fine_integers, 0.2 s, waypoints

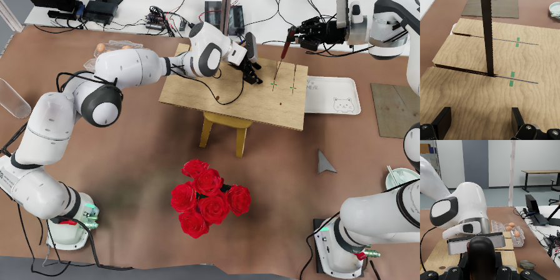R 576 -239 478, 10 96 -27, 99 -10 1, 32. L 576 -168 257, 7 -73 -68, -100 -9 0, 71. Camera -206 -18 1196, 44 3 -90, 9 -100 2
57646,-23925,47847,-14930,-13581,-11421,3154,57609,-16824,25672,18236,-16626,8022,7091

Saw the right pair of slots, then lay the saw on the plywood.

58764,-23922,43945,-15267,-12761,-10851,0,57716,-16988,24275,18188,-16695,7918,7030
